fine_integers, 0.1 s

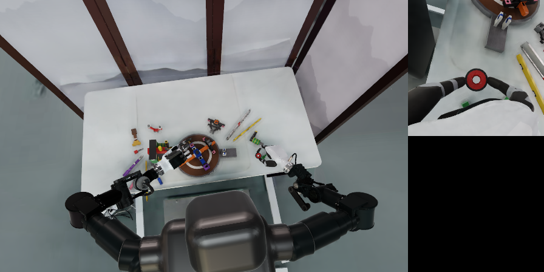R 362 -251 88, 9 64 -77, 95 19 26, 27, tips -30 130 184, -36 172 192, -34 130 137, -57 133 135, -75 133 133. L 400 72 255, 42 -61 67, 70 -25 -67, 40, tips 49 124 183, 55 179 191, 48 129 136, 70 130 131, 89 132 128. Camera 40 19 1244, 36 -2 -93, -8 -100 -2
36248,-25087,8808,-16036,-21421,-8540,2658,-3040,13002,18388,-3567,17248,19187,-3436,13029,13714,-5705,13260,13540,-7538,13263,13332,39995,7184,25466,-776,10009,-19447,4043,4908,12384,18337,5531,17864,19055,4791,12907,13563,6954,13016,13103,8860,13211,12809

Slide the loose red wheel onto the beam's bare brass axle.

36489,-23667,9447,-15581,-21588,-8876,0,-3044,12989,18395,-3579,17316,19201,-3436,13029,13714,-5705,13260,13540,-7538,13263,13332,40296,7017,26038,-173,10132,-19473,4572,4877,12472,18306,5530,17857,19055,4791,12907,13563,6949,13018,13090,8860,13211,12809
